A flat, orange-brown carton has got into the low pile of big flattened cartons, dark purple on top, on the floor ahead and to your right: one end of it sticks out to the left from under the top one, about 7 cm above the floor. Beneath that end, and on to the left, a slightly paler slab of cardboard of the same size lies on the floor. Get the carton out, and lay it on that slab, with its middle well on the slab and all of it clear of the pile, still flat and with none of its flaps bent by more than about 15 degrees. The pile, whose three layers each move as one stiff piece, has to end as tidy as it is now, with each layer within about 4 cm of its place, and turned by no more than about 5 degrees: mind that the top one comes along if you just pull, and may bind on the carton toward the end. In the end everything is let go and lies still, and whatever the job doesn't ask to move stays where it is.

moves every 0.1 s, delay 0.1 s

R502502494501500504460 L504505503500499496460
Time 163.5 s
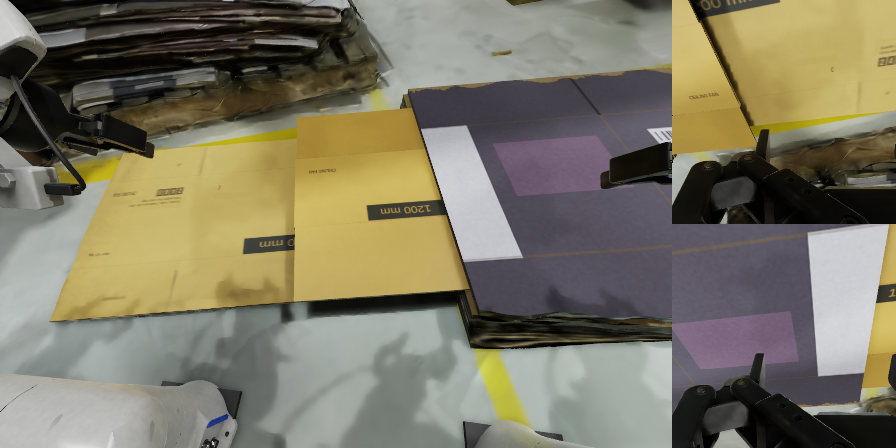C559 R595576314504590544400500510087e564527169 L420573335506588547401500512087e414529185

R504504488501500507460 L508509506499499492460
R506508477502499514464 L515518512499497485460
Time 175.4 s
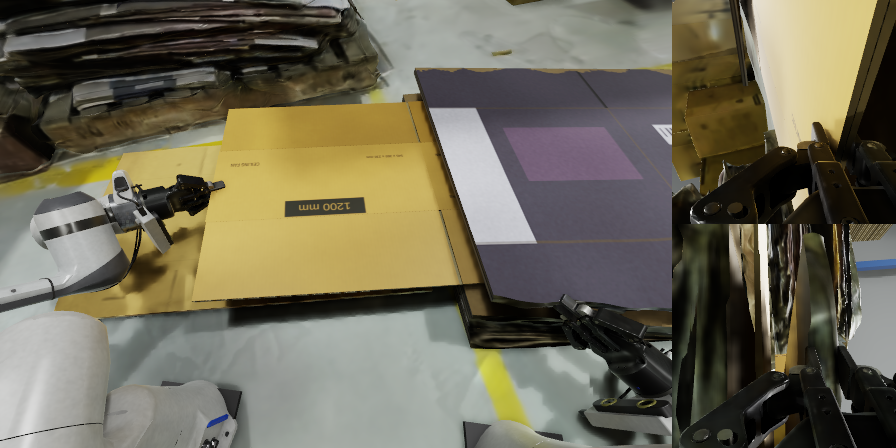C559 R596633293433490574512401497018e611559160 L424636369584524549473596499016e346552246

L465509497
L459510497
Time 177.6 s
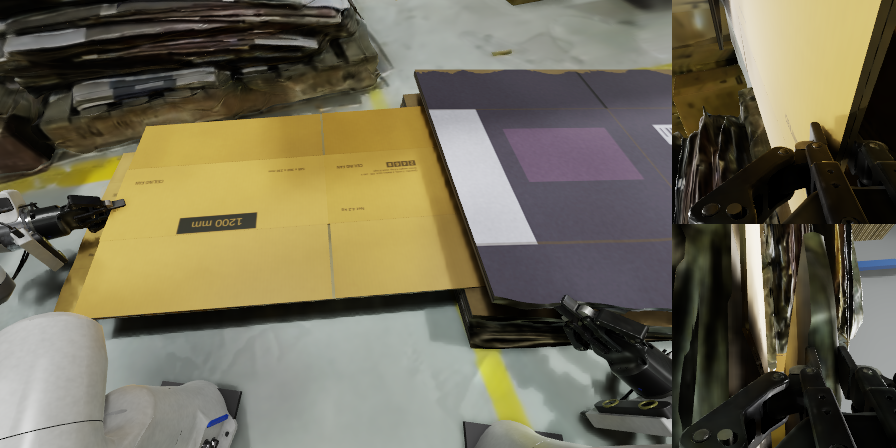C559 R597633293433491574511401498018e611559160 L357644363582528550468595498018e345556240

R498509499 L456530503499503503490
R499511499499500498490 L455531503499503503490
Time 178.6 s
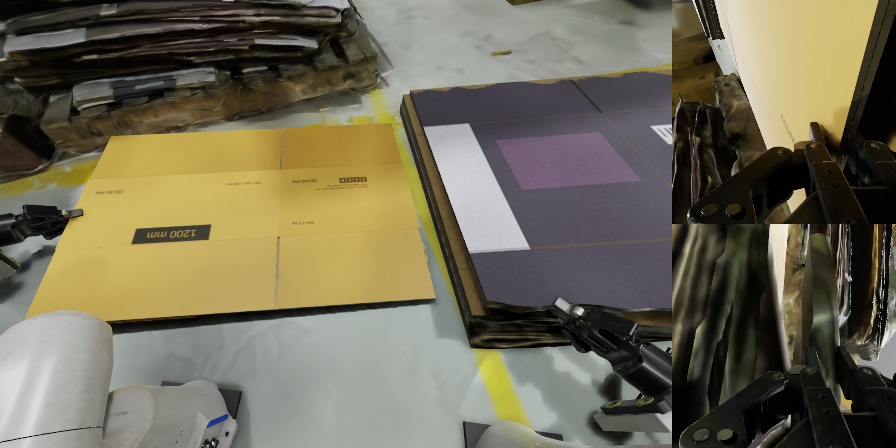C559 R596638293432507573497400507018e611551163 L325650361579536550460591498019e341569247

R502518495480501477490 L474534503498503503490
R503518495484501481480 L485532503498503502490
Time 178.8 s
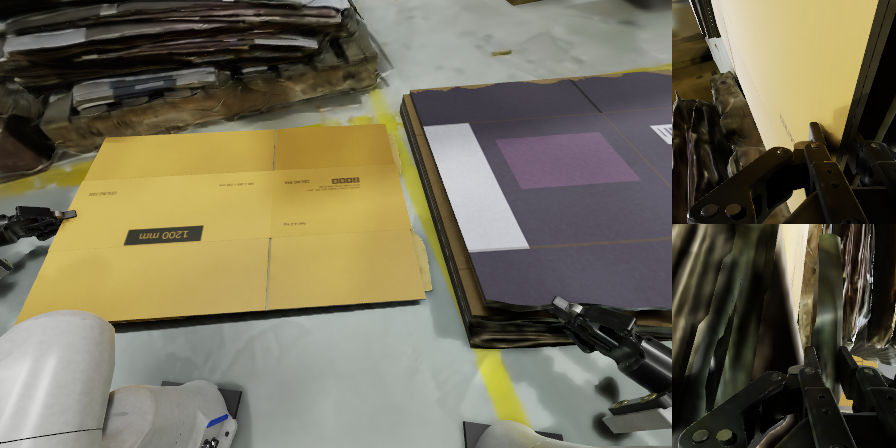C559 R596638294432517572490402514020e608545165 L320651361579537550459591498020e341572250

R503518494489501486479 L493530503497503501490
R503515493494500490519 L498528503497503501514
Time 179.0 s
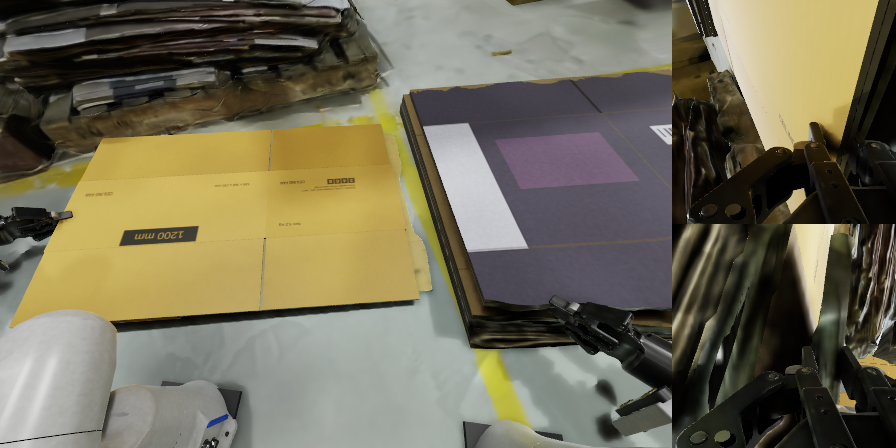C559 R595639294434527570483404522023e605540166 L317652361578537550458591499020e341574251

R504513493496500493518 L499527502497503501510
R503511489498499494518 L495525499497503501510
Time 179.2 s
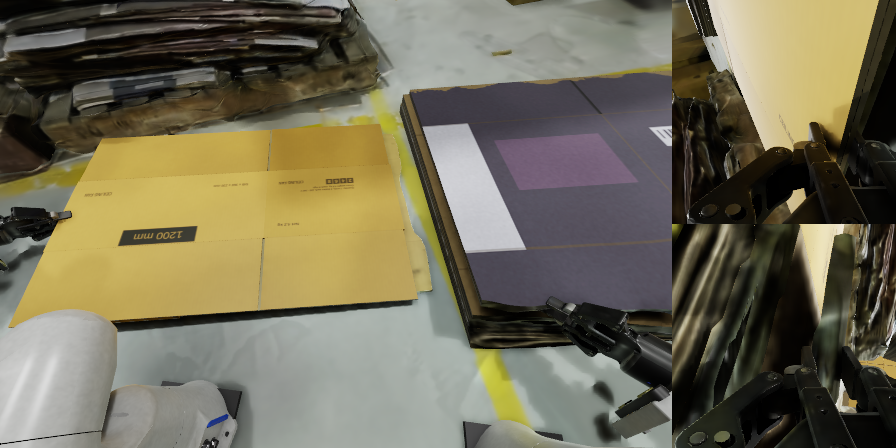C559 R595640293435530570481405524027e605538167 L316652361578538550457590498024e341575252

R499508485500498496510 L494523497498503499500
R494504480502496499500 L491519494498503498500
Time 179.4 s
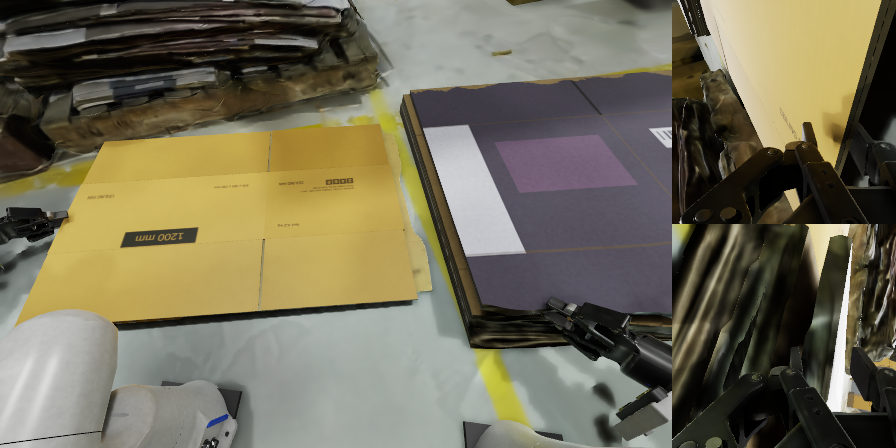C559 R595641292435532569479405525041e604537168 L313653361577540550455589498030e341575253

R490501475505495502500 L488517492498504497500
R496494472506495504500 L487510490498504497500
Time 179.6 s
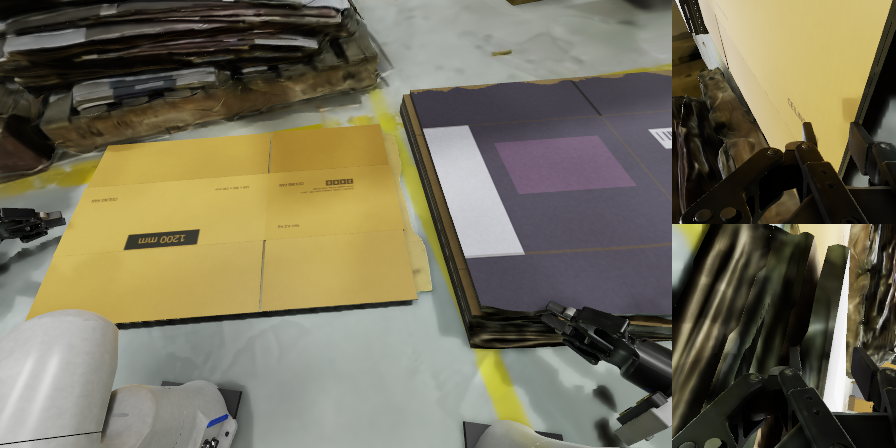C559 R594641290434532568479405524042e603536168 L310651360577540550455589498030e341576253

R504489472507496505500 L488507490498504497500
R512491477506498503500 L495511493497503496500
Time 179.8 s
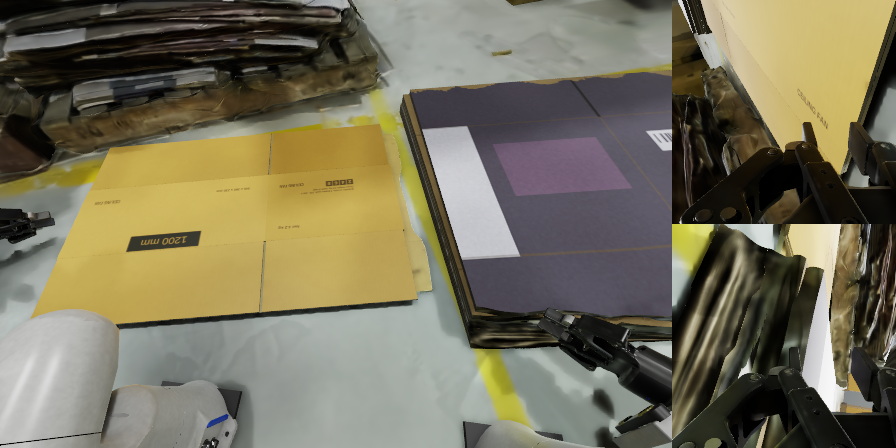C559 R591640287431528567481404521042e601535168 L305648358577540550454589499030e341577254

R526485474505499502540 L499501494497503496540
R536478471504499502540 L501490494496503495540
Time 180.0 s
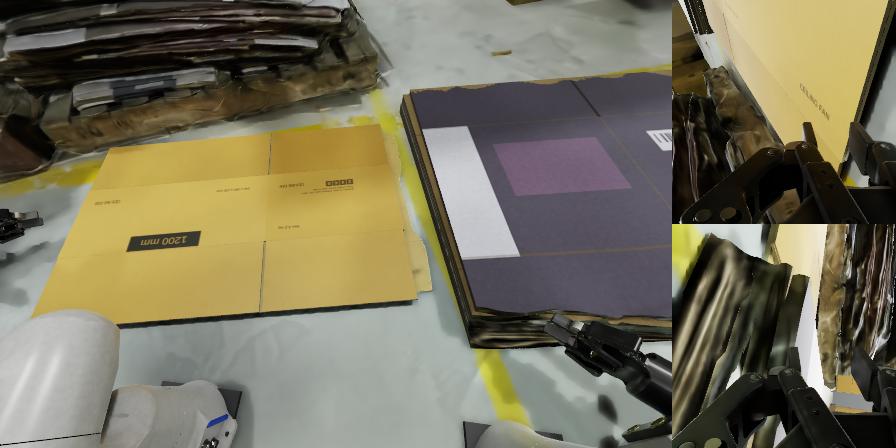C559 R592637284430523567484403517043e598535167 L302645356576540550454589499031e341577255

R532483476503499500540 L505495497496503495540
R525491483501500499533 L508503499496503496540
